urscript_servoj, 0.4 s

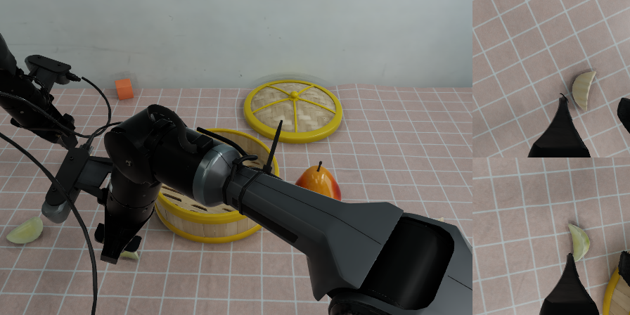R joints 52 143 -134 2 63 -29, 351 173 78, 21 33 -92, 97 -18 16, 48. L joints 7 139 -129 -10 67 38, 558 330 76, 31 -12 -94, -48 -88 -5, 54. Camera 5 12 532, 74 0 -68, -1 -100 -1
servoj([0.9040, 2.4902, -2.3452, 0.0317, 1.1006, -0.5080]) # right
rq_move(132) # right
servoj([0.1223, 2.4223, -2.2535, -0.1768, 1.1720, 0.6660]) # left
rq_move(116) # left

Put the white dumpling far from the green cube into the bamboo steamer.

servoj([0.8985, 2.6679, -2.4765, 0.0882, 1.0657, -0.5405]) # right
rq_move(135) # right
servoj([0.0929, 2.6495, -2.5040, -0.1193, 1.2605, 0.6478]) # left
rq_move(118) # left
